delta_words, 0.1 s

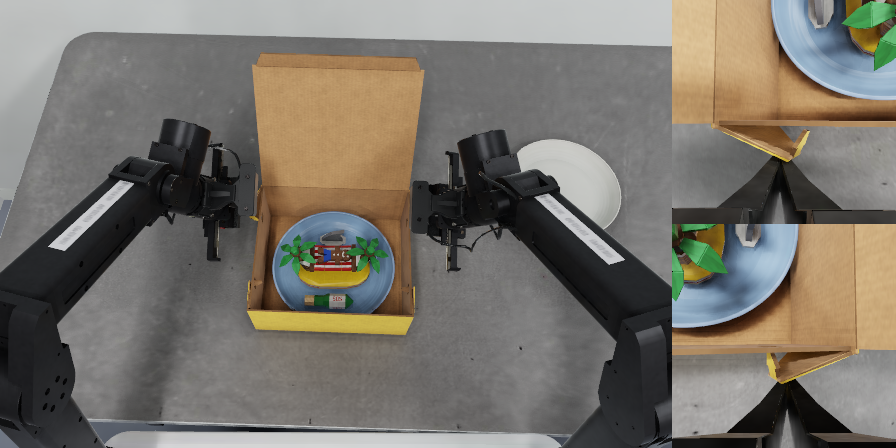R 143 763 394, -38 87 32, 5 -33 94, 0. L -143 762 407, 40 87 30, -3 34 -94, 0. Camera 848, 0 89 45, 100 0 0

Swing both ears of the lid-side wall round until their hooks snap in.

R left 11 up 2 near 3 ccw 1 tipleft 1 L right 11 up 1 near 5 cw 1 tipright 1
